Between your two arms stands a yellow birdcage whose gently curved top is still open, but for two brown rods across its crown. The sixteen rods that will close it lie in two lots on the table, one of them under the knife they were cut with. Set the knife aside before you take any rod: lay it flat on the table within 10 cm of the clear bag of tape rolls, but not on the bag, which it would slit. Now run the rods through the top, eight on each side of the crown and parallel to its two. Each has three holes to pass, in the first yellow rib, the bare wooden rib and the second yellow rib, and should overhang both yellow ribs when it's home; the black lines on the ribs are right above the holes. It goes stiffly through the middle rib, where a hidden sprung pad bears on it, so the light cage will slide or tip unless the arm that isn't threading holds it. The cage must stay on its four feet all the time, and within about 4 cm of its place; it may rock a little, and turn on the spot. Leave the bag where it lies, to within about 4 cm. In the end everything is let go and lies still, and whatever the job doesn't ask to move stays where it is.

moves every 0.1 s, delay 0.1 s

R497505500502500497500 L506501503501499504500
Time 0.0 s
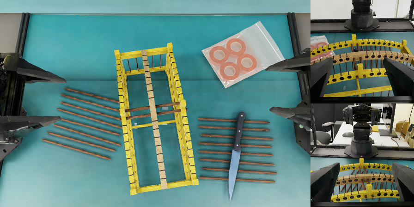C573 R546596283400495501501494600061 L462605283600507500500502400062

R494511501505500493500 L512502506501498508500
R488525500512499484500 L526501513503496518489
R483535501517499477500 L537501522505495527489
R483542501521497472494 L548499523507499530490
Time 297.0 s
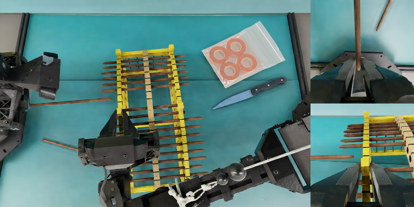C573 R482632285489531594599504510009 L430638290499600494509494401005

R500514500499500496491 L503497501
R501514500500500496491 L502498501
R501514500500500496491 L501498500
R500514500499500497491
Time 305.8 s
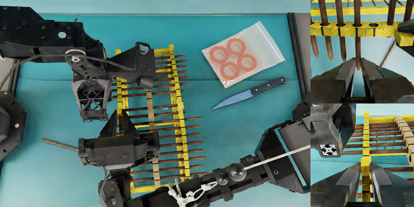C573 R482632285489531594599504510009 L472637294499600493509493401004

R500514500499500497491 L512501501
R501514500500500496491 L508499501
R501514499500500496491 L504500500
R501514500500500496491 L501500500500500500514
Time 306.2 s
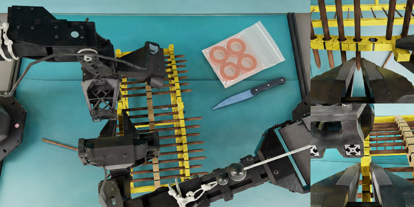C573 R482632285489531594599504510009 L476637294499600493509493401004

R501515500499500496491 L500499501500500500508
R500514500499500497491 L500499501500500499505
R500514500499500497491
R500514499499500497491 L493495500
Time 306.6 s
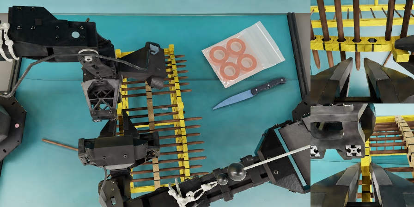C573 R482632285489531594599504510009 L476637294499600493509493401013

R500515500499500496491 L486490499
R501514500500500496491 L466490498
R500515500500500496491 L448492497
R500514500499500497491 L433496496
R501515499499500496491 L427499495
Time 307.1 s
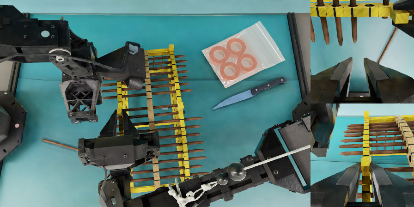C573 R482632285489531594599504510009 L464634292500600493508493401013

R500514500499500497491 L430516490501504500500
R500513500499500497491 L435531484502509500500
R500514500499500497491 L446547477504515499500
R500514499499500497491 L455556471504520499500
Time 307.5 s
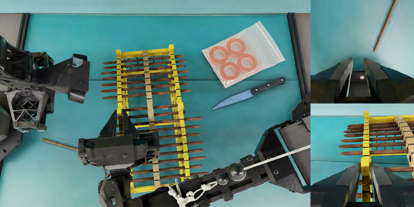C573 R482632285489531594599504510009 L442639288501600495502495400013

R500514500499500496491 L462559472504521499505
R501514499500500496491 L465558476504520500505
R500514499499500497491 L473551483504514500500
R500514500499500497491 L480544489503509500500
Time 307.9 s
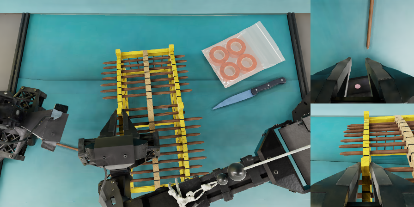C573 R482632285489531594599504510009 L430657278504600499477500403016

R500514500499500497491 L486541496502504502500
R500514500499500497491 L489540499
R501515500499500496491 L491533502
R500514500499500496491 L491527502
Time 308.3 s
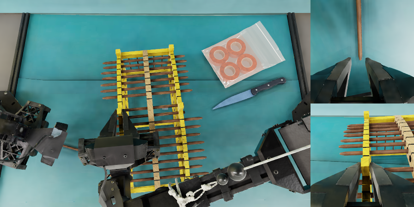C573 R482632285489531594599504510009 L428669275505600500472501404016

R500514500499500497491 L492517502
R501514500500500496491 L491511503
R501514500500500496491 L491507503
R500514500499500497491 L490506503
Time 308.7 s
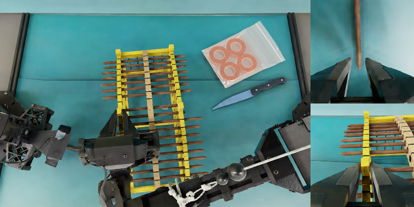C573 R482632285489531594599504510009 L428673275505600500472501404017

R500514500499500497491 L490506503
R501514500500500496491 L490506503
R500514500499500497491 L493504502
R500514500499500497491 L497502501
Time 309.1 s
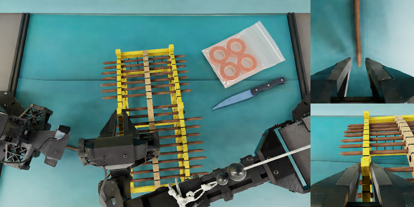C573 R482632285489531594599504510009 L426674276503600500472501404017

R500514500499500496491 L498502501
R501514500500500496491
R501515500499500496491
R500513500499500497491
